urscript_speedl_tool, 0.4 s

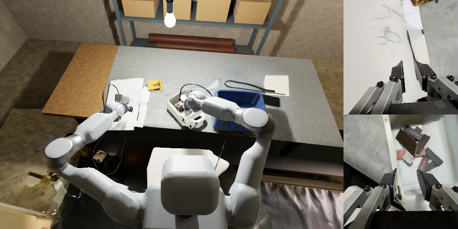R 62 1107 758, -19 91 36, 90 2 43, 35. L -291 1101 774, 7 81 58, 99 0 -12, 18. Camera 1240, -1 84 55, 100 1 0

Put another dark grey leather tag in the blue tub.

speedl(in_tool([-0.018, 0.088, -0.003, -0.18, -0.26, 0.46]), a=5) # right
rq_move(163) # right
speedl(in_tool([0.000, 0.000, 0.000, 0.00, 0.00, 0.00]), a=5) # left
rq_move(208) # left
